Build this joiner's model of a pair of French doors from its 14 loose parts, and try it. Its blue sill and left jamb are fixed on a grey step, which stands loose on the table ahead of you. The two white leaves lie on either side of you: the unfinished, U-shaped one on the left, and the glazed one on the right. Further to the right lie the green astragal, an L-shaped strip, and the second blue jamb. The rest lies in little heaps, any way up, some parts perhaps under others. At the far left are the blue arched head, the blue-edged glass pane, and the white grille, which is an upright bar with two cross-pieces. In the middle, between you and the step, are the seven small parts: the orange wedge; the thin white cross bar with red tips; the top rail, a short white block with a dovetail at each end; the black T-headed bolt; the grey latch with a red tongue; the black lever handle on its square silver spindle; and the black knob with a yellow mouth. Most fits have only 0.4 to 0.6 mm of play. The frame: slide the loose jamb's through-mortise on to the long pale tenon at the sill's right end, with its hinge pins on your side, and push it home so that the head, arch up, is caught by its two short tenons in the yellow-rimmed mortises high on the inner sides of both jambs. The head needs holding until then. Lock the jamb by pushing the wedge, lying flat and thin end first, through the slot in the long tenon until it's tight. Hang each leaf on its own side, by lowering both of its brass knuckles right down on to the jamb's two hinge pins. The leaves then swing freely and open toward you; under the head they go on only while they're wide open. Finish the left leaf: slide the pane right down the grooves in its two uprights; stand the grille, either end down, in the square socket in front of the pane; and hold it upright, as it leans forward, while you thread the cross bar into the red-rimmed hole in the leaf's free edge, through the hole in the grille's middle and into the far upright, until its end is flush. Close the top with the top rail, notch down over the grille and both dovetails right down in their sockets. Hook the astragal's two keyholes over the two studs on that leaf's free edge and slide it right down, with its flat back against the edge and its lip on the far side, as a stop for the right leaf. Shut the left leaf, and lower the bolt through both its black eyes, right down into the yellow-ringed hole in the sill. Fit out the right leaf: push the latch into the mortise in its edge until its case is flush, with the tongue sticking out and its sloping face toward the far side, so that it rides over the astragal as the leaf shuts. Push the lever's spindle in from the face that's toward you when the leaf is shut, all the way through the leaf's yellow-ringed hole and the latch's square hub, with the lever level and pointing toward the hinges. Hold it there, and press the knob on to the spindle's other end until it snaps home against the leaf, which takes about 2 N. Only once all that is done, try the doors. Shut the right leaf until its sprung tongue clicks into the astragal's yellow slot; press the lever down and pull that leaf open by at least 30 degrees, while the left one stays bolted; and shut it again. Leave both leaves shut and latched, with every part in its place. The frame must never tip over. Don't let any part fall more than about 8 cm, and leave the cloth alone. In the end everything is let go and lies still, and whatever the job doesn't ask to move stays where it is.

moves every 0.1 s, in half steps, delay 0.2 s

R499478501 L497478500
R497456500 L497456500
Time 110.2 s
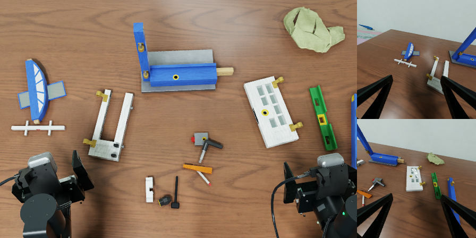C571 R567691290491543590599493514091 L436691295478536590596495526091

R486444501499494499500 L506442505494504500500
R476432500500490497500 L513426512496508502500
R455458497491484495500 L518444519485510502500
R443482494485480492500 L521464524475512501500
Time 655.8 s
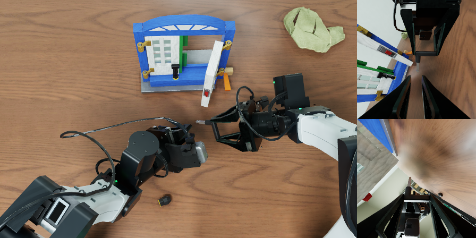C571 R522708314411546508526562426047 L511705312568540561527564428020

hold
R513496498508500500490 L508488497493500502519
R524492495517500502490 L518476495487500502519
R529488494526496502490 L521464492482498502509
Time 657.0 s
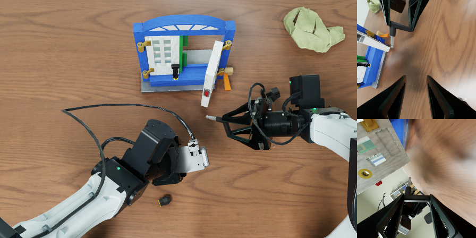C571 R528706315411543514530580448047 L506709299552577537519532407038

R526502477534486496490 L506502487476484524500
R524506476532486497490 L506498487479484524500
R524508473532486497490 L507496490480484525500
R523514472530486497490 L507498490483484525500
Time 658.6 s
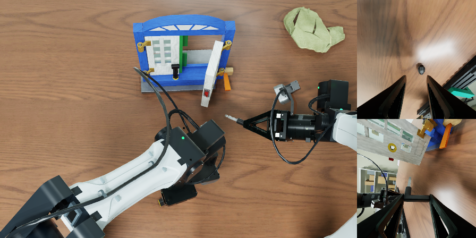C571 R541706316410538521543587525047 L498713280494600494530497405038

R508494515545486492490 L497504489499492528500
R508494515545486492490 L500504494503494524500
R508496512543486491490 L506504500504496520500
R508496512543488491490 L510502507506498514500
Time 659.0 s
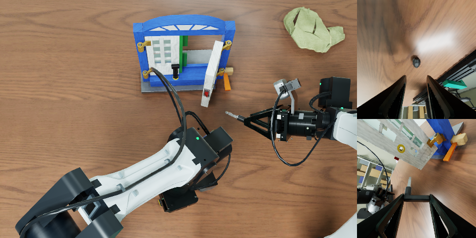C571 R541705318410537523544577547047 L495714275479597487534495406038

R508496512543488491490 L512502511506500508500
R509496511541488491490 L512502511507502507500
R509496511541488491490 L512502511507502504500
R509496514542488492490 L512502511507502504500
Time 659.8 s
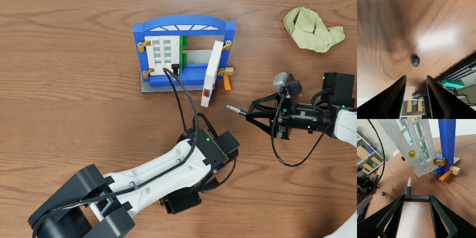C571 R542703322410534527541544580047 L495714275474596488536498407038

R495488514538486491490
R492476517536486490490
R490468518532488491490
R491468513525490493490
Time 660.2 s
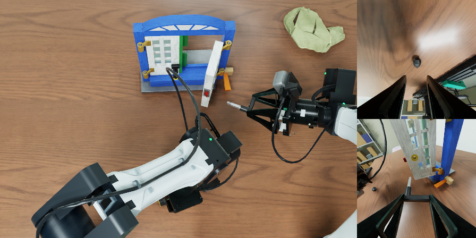C571 R543702325410533529538525589047 L496714276473596489536500407038

R489474512519492493490
R491476513519492493490
R491480510515494495490
R492486509511496494490
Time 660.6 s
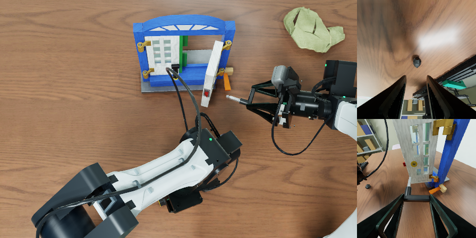C571 R542698328410533529534512593047 L496714275472596489536500407038

R495490509510496495490
R495488512510496495490
R496490510508496494490
R495492509507496495490
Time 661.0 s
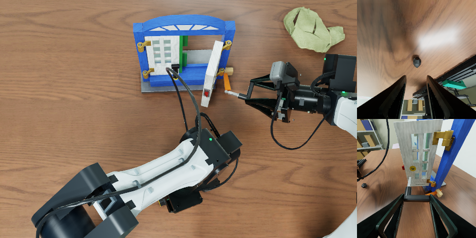C571 R541696331410532529532505595047 L496714275472596489536500407038

R495496506507498495490
R496502502
R497506500
R497506497
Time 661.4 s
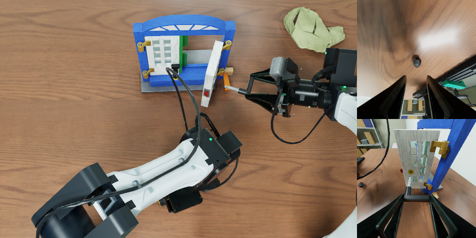C571 R541694333410532529531500595047 L496714275472596489536500407038

R499506499
R499506499
R500506497
R500504497
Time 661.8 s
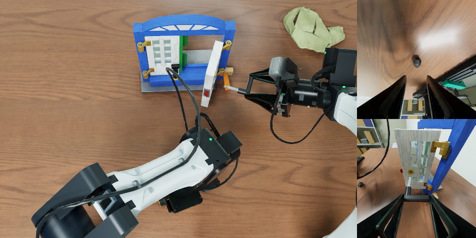C571 R540694333410532529530499595047 L496714275472596489535500407038

R500504497
hold
hold
hold
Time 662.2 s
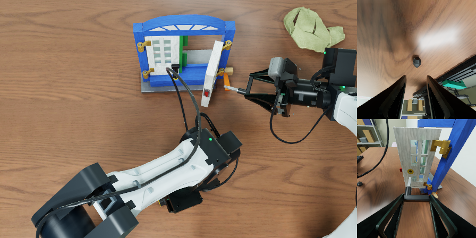C571 R540694333410533529531499595047 L496714275472596489535500407038

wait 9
L497510497
L494518495
L491520495499500501500
L488524492
L488526492
L490530493497502503500
L488524492
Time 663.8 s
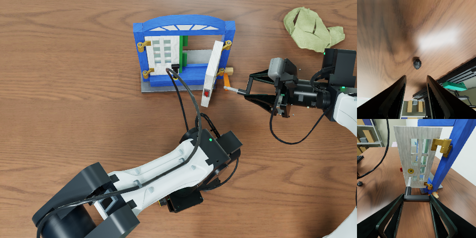C571 R540695333410533529531499595047 L496716276473596490535500407038

L487524491
L485524489
L485522489
L485518489
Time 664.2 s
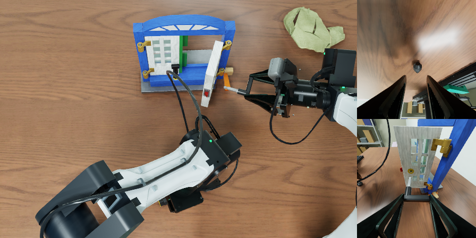C571 R540695333410533529531499595047 L497718276474596490535500407038

L487514491
L487514491
L487514491
L487514491
L490510493
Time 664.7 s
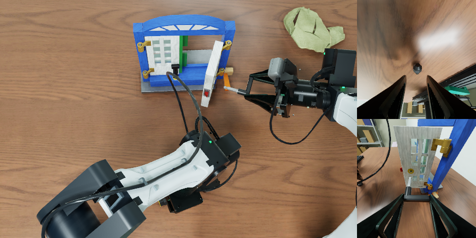C571 R540695333410533529531499595047 L496719276474596490535500406038

L496504496
hold
hold
hold
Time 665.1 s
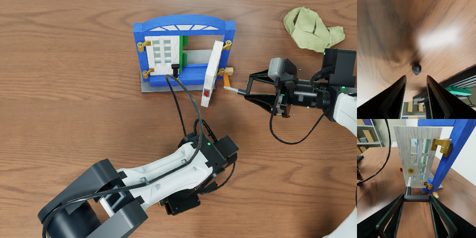C571 R540695333410533529531499595047 L495720275472595489535499406038

L499506499
L499512499
L496518499
L496518499
L496514499
L497512500
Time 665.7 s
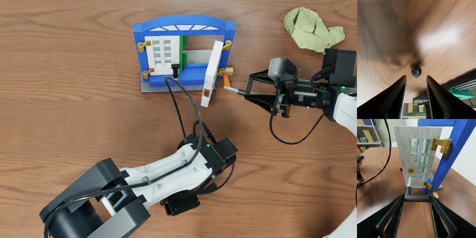C571 R540695333410533529531499595047 L495723275472596489535499406038

L499514501
L497512500
L497512500
L497510500
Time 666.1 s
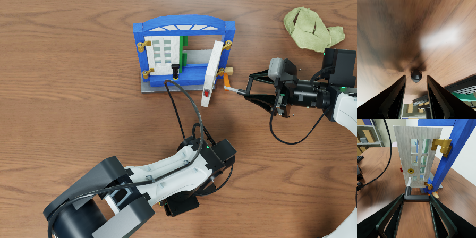C571 R540695333410533529531499595047 L494725275473596489534499406038

L497508500
hold
hold
hold
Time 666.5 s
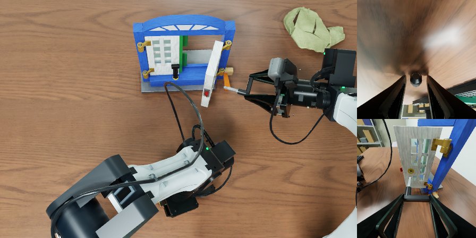C571 R540695333410533529531499595047 L494727274472595489534499406038

hold
L499500501501498501462
L499500501501498501462
L501500501501498499482
L501500501501498499482
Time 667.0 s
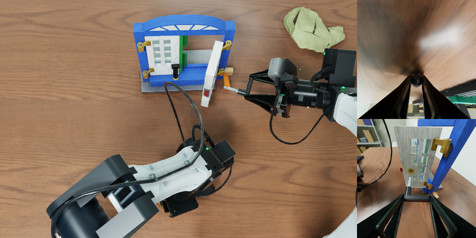C571 R540695333410533529531499595047 L494727274472595489534499406019

L500498500500498500482
L507482504503498497490
L515464508504498496490
L512454508504496496490
L513446509504496496490
L518446519509488490490
L521448527511482485490
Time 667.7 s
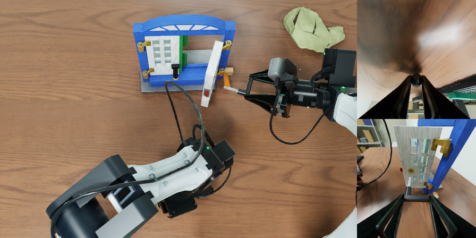C571 R540695333410533529531499595047 L493725273469594487535498406019

L521458524511484485490
L518466522508488488490
L516474515507492490490
L516474515505494491490
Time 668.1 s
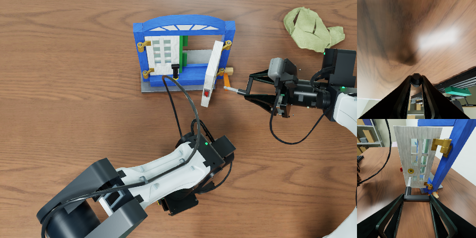C571 R540695333410533529531499595047 L493721275471595488539500408019

L516476515505494491490
L516476515505494491490
L513480512505496491490
L507486507503496494490
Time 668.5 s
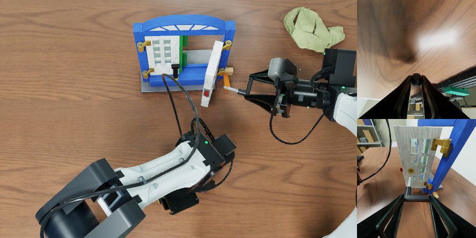C571 R540695333410533529531499595047 L494720276473596489540501408019

L503494503
hold
hold
hold
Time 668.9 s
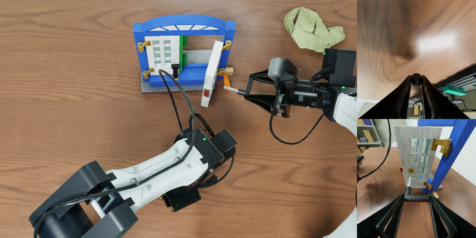C571 R540695333410533529531499595047 L495717277476597490542501409019

L490502502501488499490
L482506502503476497490
L484500512507466493490
L485500513508462491490
L490498518509458490490
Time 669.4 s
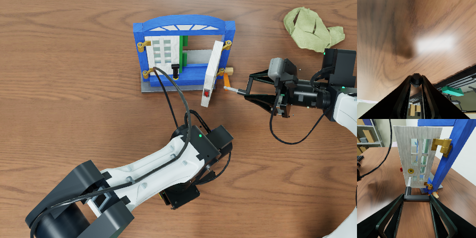C571 R540695333410533529531499595047 L495717278479597489548501413019

L491498519508456488490
L491498519508454488490
L491498519506452487490
L491498519505452486490
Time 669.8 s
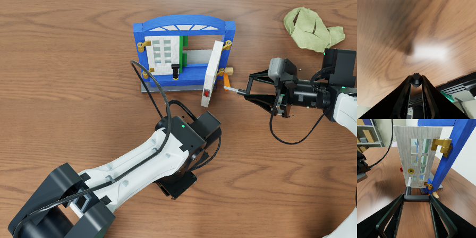C571 R540695333410533529531499595047 L495714284489599493567502425019

L491498519505452486490
L494498519502452486490
L495498517502452486490
L495498520503452484490
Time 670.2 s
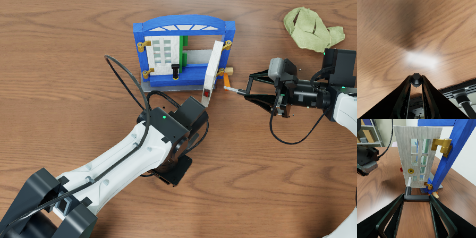C571 R540695333410533529531499595047 L494711291500600497583498445019

L495498520502452483490
L494498519502452483490
L495500517499454483490
L497502516499454483490
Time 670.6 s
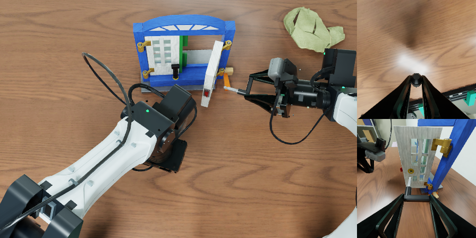C571 R540695333410533529531499595047 L495708297511599504594491467019

L495502517498456482490
L495502517498456482490
L495502517498456482490
L497502516496458480490
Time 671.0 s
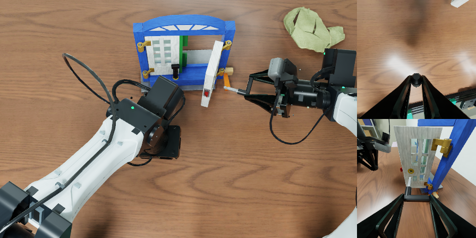C571 R540695333410533529531499595047 L494705303520597511598481490019

L497502516496458480490
L497502519495456479490
L497500519495456476490
L495500520495456476490
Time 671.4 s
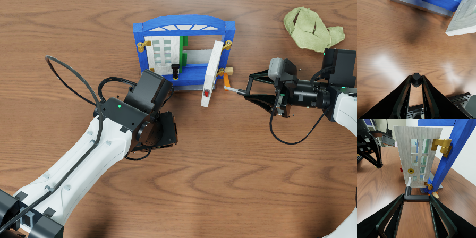C571 R540695333410533529531499595047 L494702309528594519595469511019

L497502519495456476490
L498502520493458475490
L497504519492460476490
L495504517492462476490
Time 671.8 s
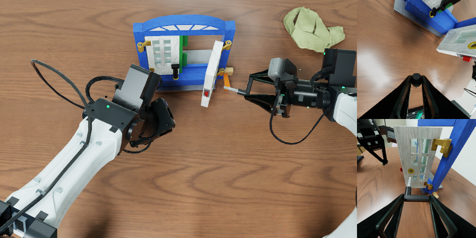C571 R540695333410533529531499595047 L494699316536589529584456531019

L497506516492462476490
L498504517493464475490
L498506517493464475490
L514506526490468475490
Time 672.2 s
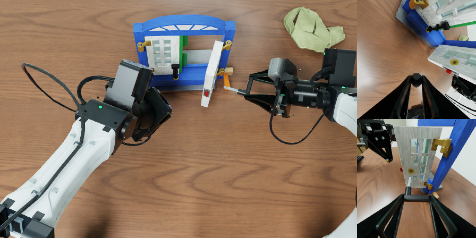C571 R540695333410533529531499595047 L494696322542582538568444547019

L531506534490472475490
L540510536490476478490
L546514539491478481490
L546506536493480481490
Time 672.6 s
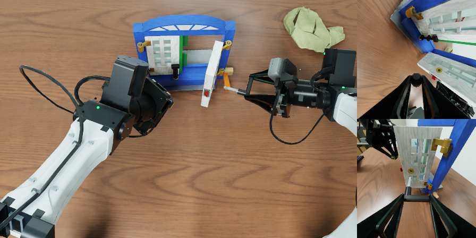C571 R540695333410533529531499595047 L496694329546576545550435557019

L546500533495482482490
L538498532496482483490
L534498531496484486490
L528504520497488492490
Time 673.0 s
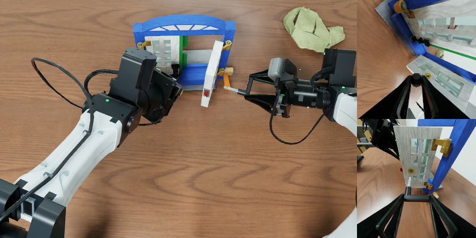C571 R540695333410533529531499595047 L501692334549572549538431562019

L525508517498490493490
L523508516500492494490
L522510517498492496490
L521510516497494497490
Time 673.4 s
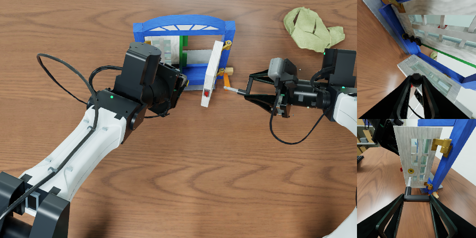C571 R540695333410533529531499595047 L504690337551568552528429564019

L519512515
L519512515500496500490
L522514514501494499490
L522516512
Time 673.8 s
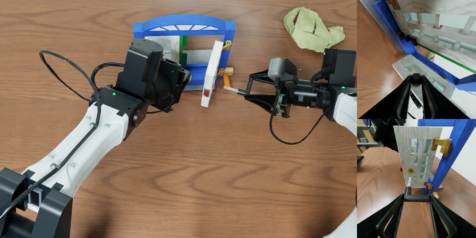C571 R540695333410533529531499595047 L505689340552566554523428566019

L517520508
L513520506
L512518505
L513518504
